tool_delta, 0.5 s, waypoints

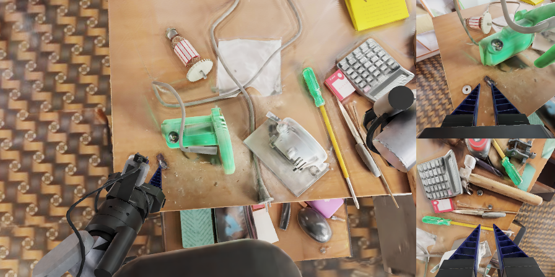R 346 916 148, 19 97 12, 50 1 -86, 30. L -121 979 108, 30 64 71, 92 0 -39, 28. Camera 1012, 0 99 17, 100 0 0

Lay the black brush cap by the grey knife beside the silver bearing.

R516511531497497508502 L498496499500500500501
